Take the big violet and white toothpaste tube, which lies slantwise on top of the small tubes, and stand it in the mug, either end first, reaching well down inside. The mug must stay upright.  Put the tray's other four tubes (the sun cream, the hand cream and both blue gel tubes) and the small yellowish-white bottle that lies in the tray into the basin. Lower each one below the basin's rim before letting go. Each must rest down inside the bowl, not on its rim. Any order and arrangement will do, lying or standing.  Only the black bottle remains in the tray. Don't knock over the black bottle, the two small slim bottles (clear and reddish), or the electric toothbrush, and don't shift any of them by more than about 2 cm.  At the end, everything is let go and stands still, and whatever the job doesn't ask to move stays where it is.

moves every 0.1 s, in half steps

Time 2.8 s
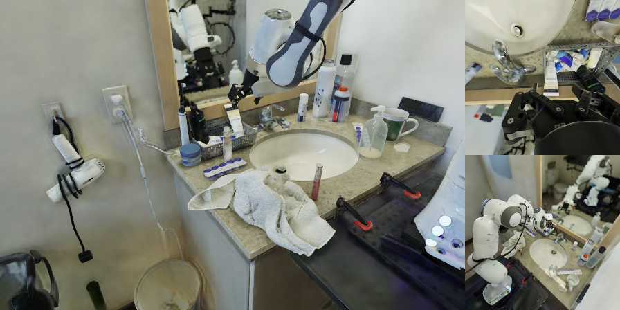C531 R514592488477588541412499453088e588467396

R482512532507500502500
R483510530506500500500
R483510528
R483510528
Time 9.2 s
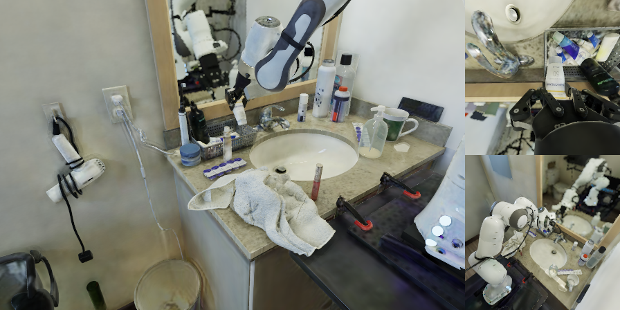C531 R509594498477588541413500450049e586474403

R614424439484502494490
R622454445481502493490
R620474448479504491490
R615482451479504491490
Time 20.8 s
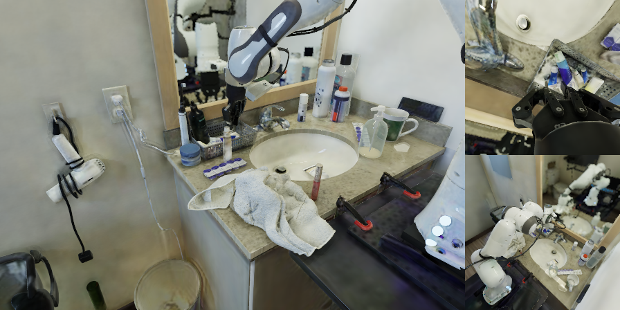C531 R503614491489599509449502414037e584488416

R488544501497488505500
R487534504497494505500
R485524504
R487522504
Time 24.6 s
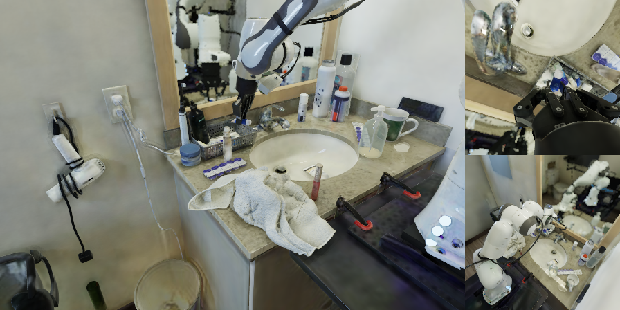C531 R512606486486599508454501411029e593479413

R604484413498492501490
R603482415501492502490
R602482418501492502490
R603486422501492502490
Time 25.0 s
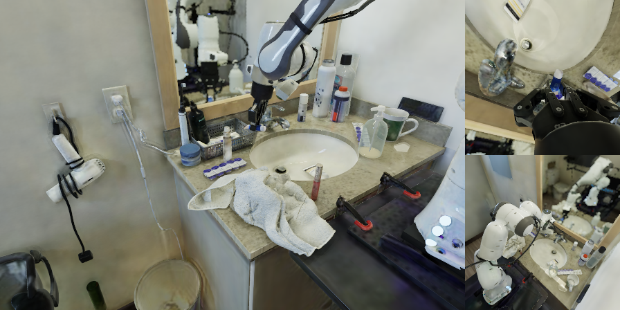C531 R525608477486599507456500410029e599472409

R599498425500492500490
R597508429501492502490
R591524437502492501490
R584536445502492501490
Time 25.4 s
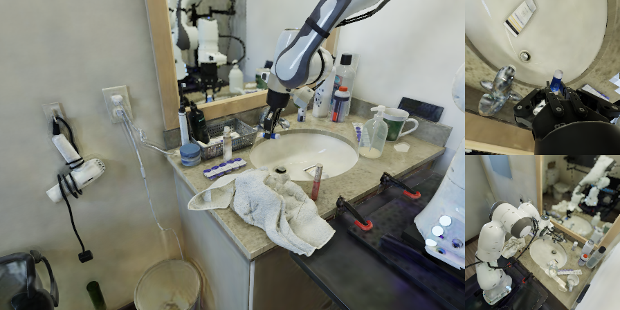C531 R536613469485599506459499409029e603469407

R574548454502492501490
R568556467502492499490
R559568480502492499490
R549580489502492499490
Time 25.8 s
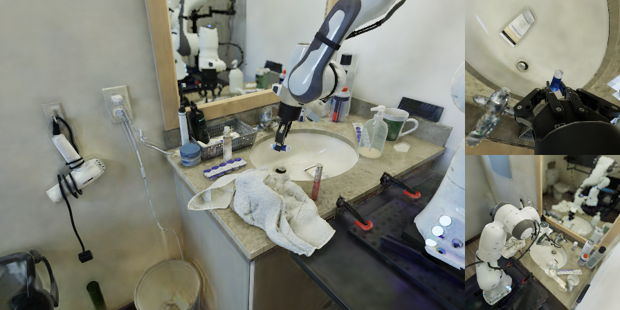C531 R545622464484599505462498408029e604471409

R542588495504492499490
R537592498504494499490
R533594499504492499490
R530592502504492499490
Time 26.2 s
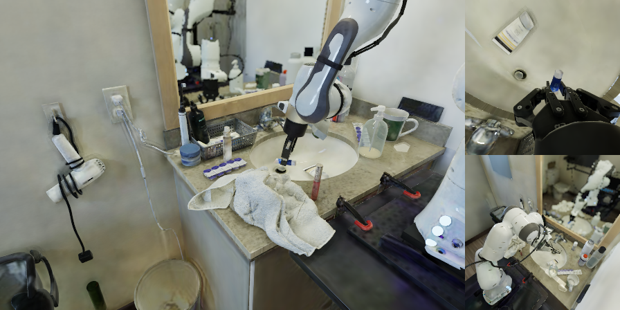C531 R550636461484599504463498407029e602479417

R525588510504492499490
R523582514504492499490
R519566517504494499490
R516554519506494498490
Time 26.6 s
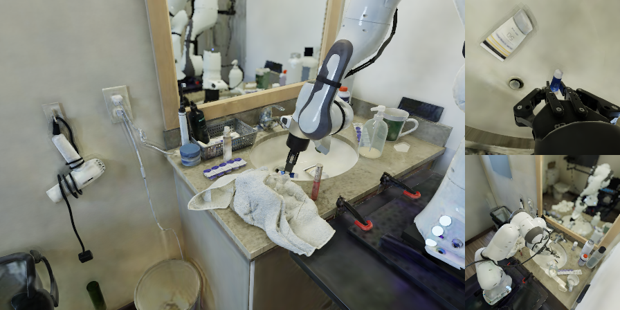C531 R553648460483599503465497406029e600488423

R512544520506494498490
R509534518506494498490
R507528517506494498490
R509522518506496498490
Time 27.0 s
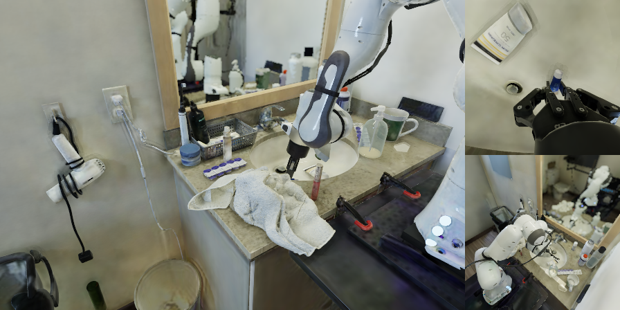C531 R554655460483598503465497406029e599493426

R509512518505496496490
R509510518505496496490
R507508519505496496490
R507510517505496496490
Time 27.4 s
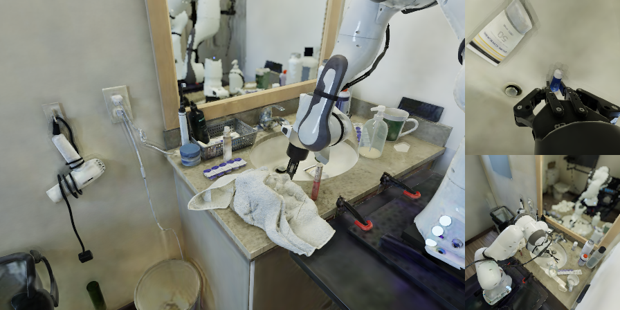C531 R554657460483598503465497406029e599495427

R509512516505496496490
R509508516505496496520
R509504516506496498520
R509500516506496498520
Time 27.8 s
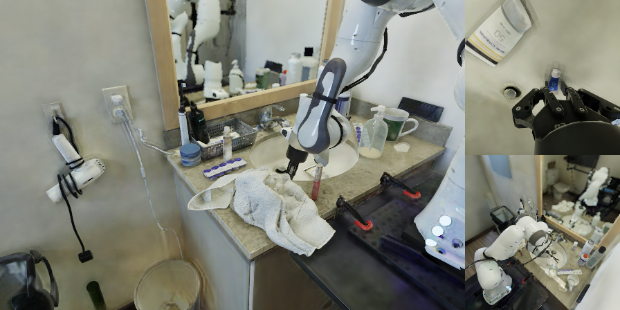C531 R554659460483598503466497406042e598497428

R509496516506496498512
R511494516505496496500
R511494516505496496500
R510494514505496496500
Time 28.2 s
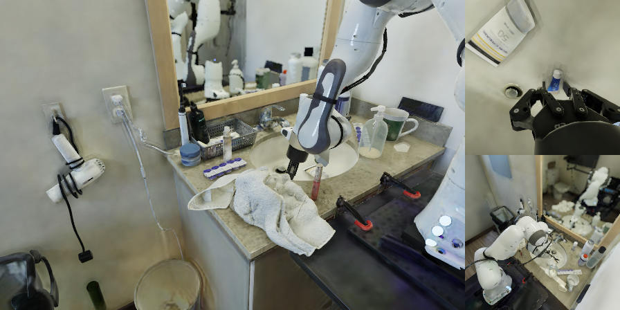C531 R555659462483598505467499406049e598497428

R505494509
R503494503
R500494500
R502494499
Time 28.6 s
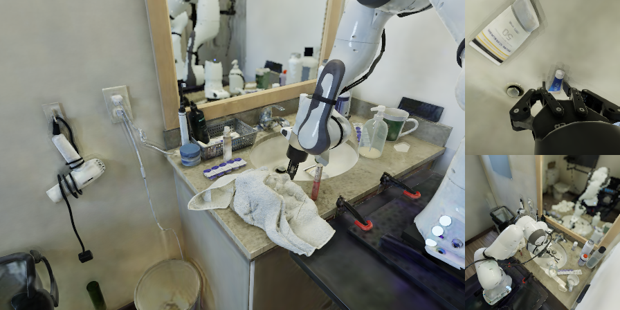C531 R555659462484599506468500405049e596497427

R502494499
R502494499
R504496499
R503496497
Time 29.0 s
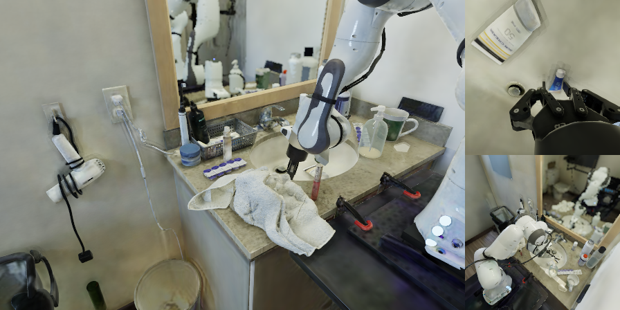C531 R555659463484598506468501405049e596497427

R503498495
R502498493
R502500493
R502498493
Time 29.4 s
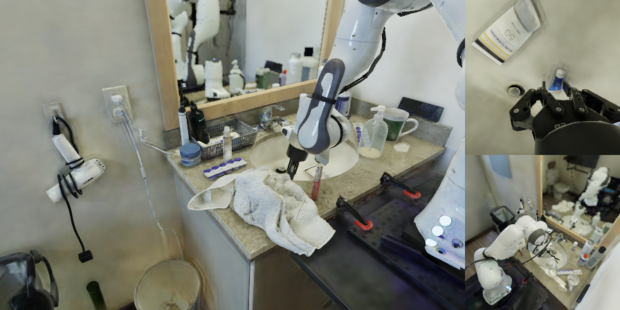C531 R555659463484599506467500405049e596497427

R501498496
hold
hold
hold
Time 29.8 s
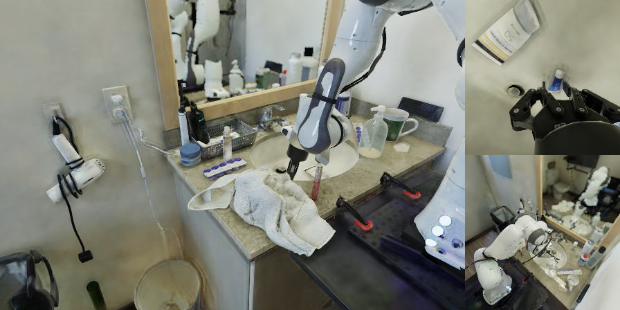C531 R555658463484599506467500405049e597496426

hold
R499498498
R491452498498498499500
R484404496
R467364495493494498506
R458338491491490496506
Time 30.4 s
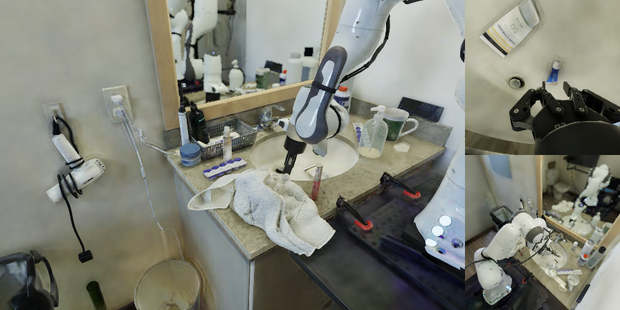C531 R551648462484599504470499405052e598488422

R456328490488488495505
R457330489490488494500
R451344497490486494500
R445358503490486493500
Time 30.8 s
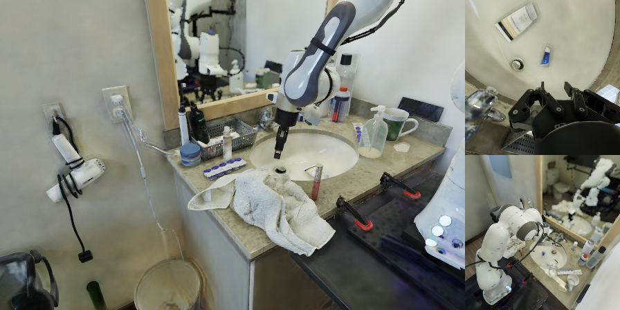C531 R542624461488599498476495403055e604473412

R440386517490486494500
R434410533491488496500
R426436548491488498500
R423456559489490499500
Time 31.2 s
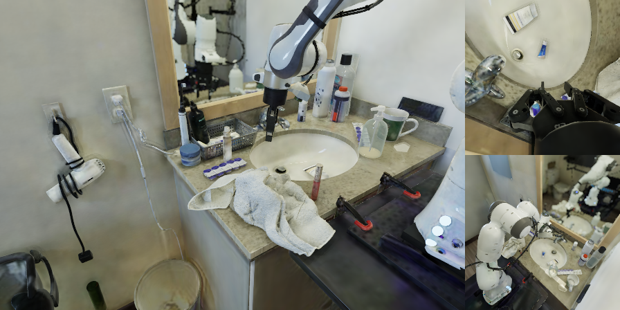C531 R534608462492599493483492402055e604468406

R415474567489490499500
R406490574489492499500
R403506575490492501500
R409518575490492501500
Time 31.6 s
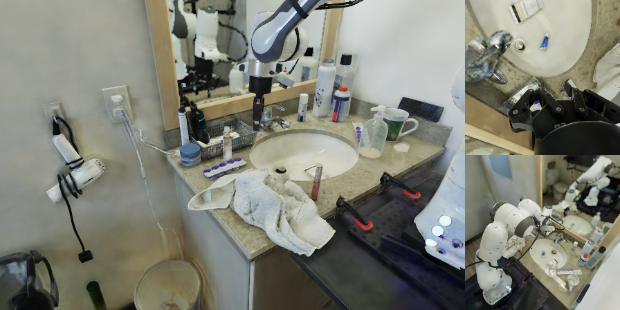C531 R522603468494599488488488401055e600472409

R427524572492494500500
R441528570496496499500
R455528569498498499500
R461524563499498498500
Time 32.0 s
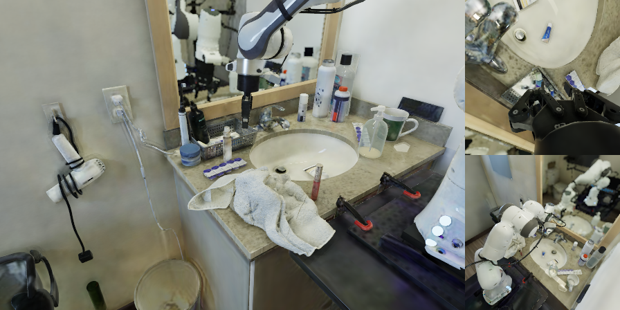C531 R514603472494599484491484402055e596478414

R469522559499498496500
R474520555
R479520552
R481522551501498498500
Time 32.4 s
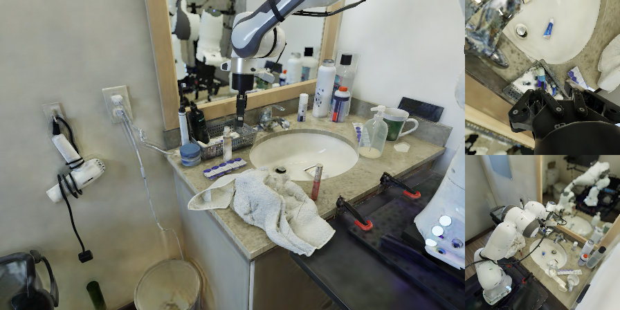C531 R510603475495598482492482402055e593482417

R483522550
R485522550
R490522546
R495522541
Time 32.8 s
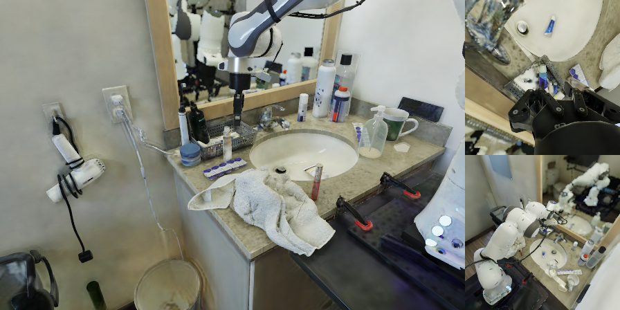C531 R508603477494598482493481402055e592485418

R498522538
R502522537
R504520536
R504520536
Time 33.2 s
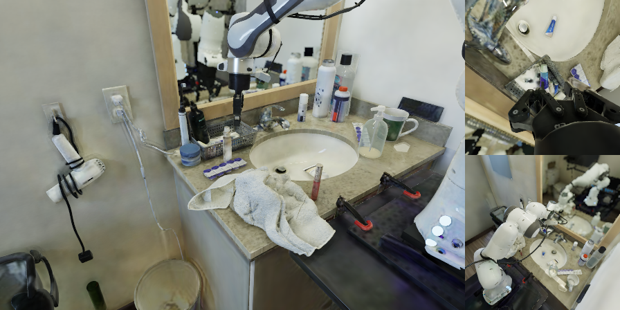C531 R508604478495598482493482402055e592486419

R500518531
R498512523
R496504514
R495498505
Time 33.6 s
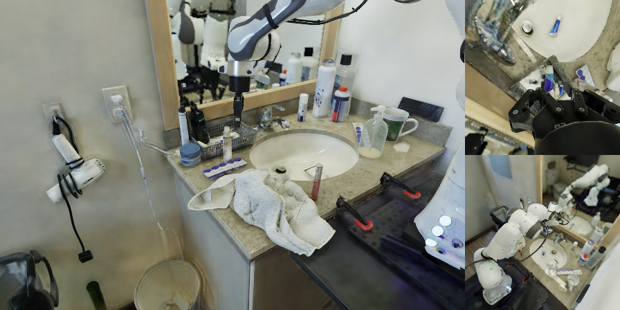C531 R508607481496598483493483402055e591489420

R498494501
R499492498
R503494495
R505496496
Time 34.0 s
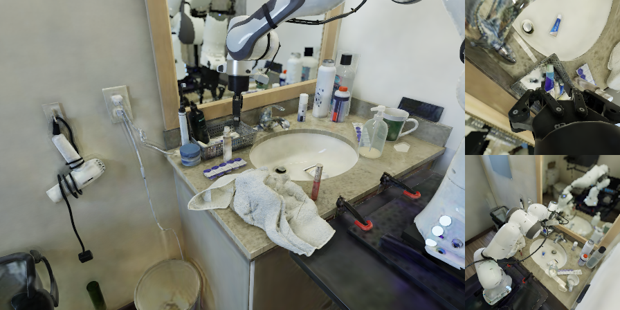C531 R507606482495598483493483402055e591489420

R505498496
R505498496
R505498496
R505498496
R505498496
R503516495499496498491
R500534494500494500491
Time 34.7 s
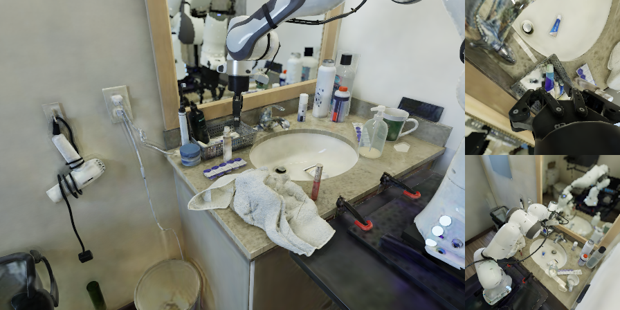C531 R507607482496598483493483402049e590490420

R498554494500494500493
R495568495501494502500
R490572501501494504500
R485558504502494506500
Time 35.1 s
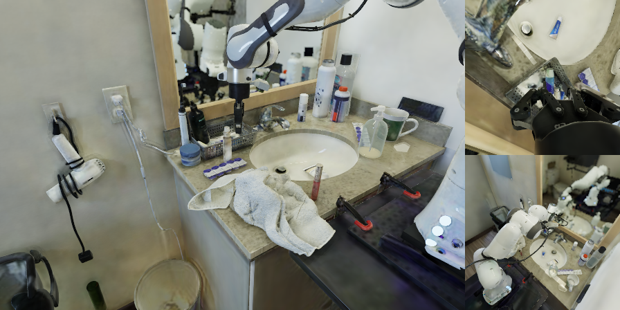C531 R509613480499598482494482402046e589492421

R483550507502496506500
R484542509502496506500
R482538511502496506500
R481536514502496508500
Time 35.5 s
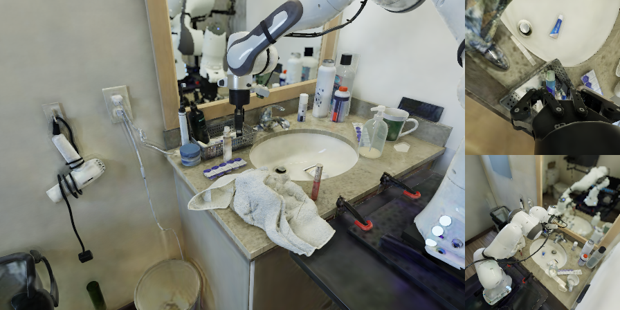C531 R509618479499598482494481402046e589494422

R481532514504496507500
R479532514504496507500
R480532512504496507500
R480534510502496508500
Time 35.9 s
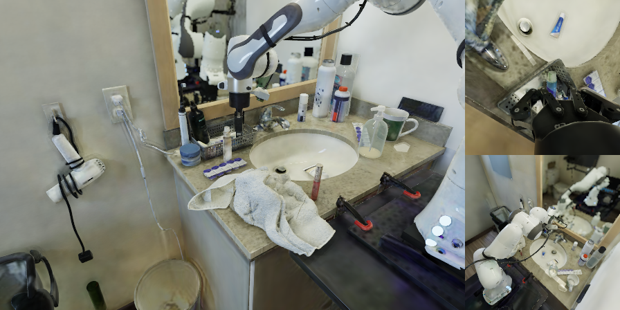C531 R509620479499598482494482402046e588495423

R480532512502496506500
R482528511502496506500
R482522511502496506500
R482520511502496506500
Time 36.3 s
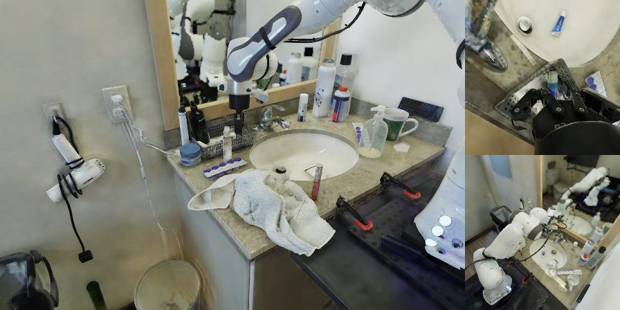C531 R509622479499598482494482402046e588496423

R482518511502496506500
R482518511502496506460
R482516511502498506460
R486512510501500504460
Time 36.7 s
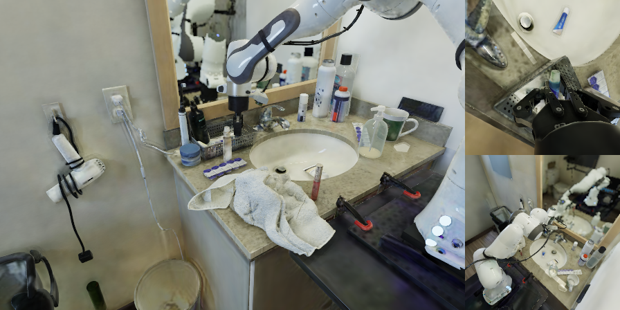C531 R508623480497598483496482402031e587498423

R491506507501500504468
R495504504501500502470
R496504501501500502471
R498504501501500502471
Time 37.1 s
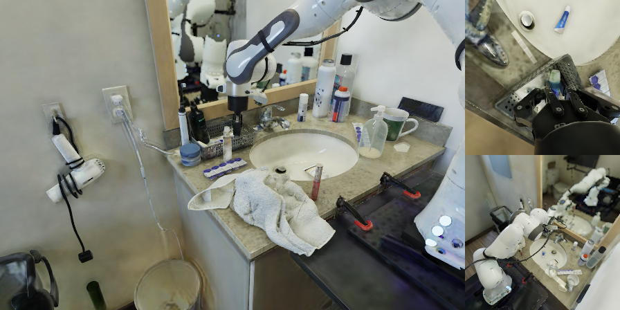C531 R507624480497598483497483402030e587498424

R498504501
R498504501
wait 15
R502472499
R502442499
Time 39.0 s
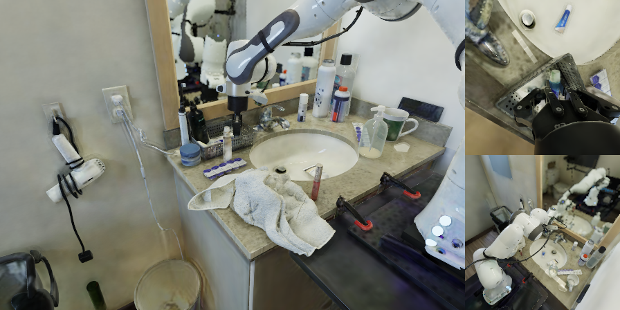C531 R507624481496599483497483401030e587498423

R506394498
R515350494499500496490
R517360487
R547366476495500489490
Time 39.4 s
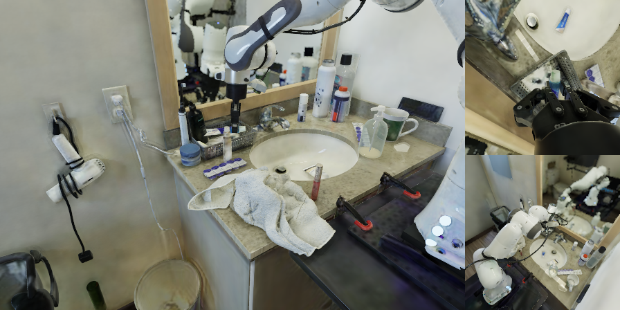C531 R505611484495599486497486401030e588493421

R573382471493500483490
R599404466492500479490
R616416463494500477490
R625424463495500474490
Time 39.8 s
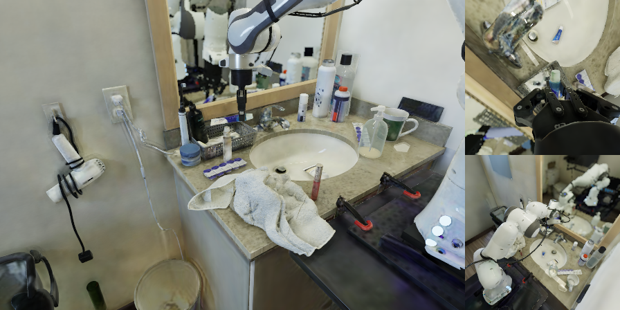C531 R513601484502599485495485401030e591486418

R630428462496500472490
R633428463496498472490
R631428464498498471490
R633428465498498469490
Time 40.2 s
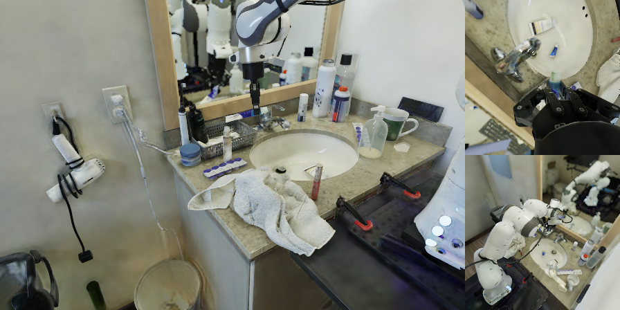C531 R527595483511598484494485401030e595479415

R634428467500498469490
R634430467500498469490
R635432469500498469490
R637434470500498469490
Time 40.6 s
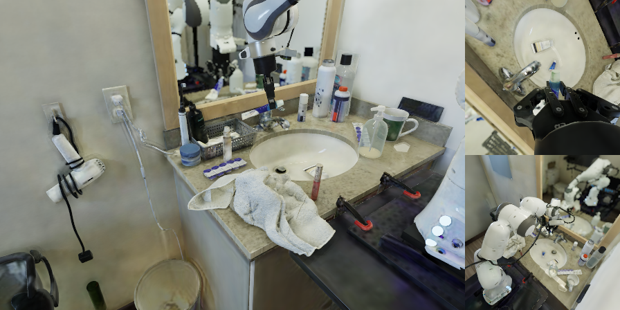C531 R541589483523596485493486401030e597474411

R636434473500498469490
R636436475500498469490
R634438475499498467490
R634440475499500467490
